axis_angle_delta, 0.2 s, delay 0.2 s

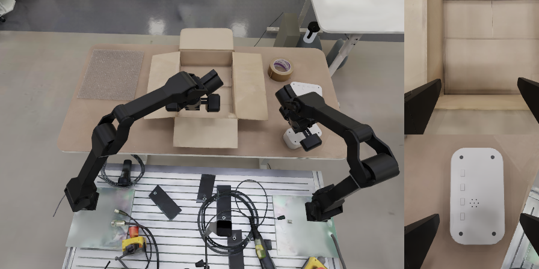R 285 -366 82, 16 -38 -91, -91 -41 1, 86. L 344 40 137, 40 1 -92, 3 -100 0, 86. Camera -152 -21 904, 44 3 -90, 5 -100 -1

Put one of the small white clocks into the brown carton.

right position: 0.3 -0.4 -1.0; rotation: 0.12 -0.57 -0.81 0.4
left position: 0.0 0.0 -1.2; rotation: -0.77 0.15 -0.62 0.4
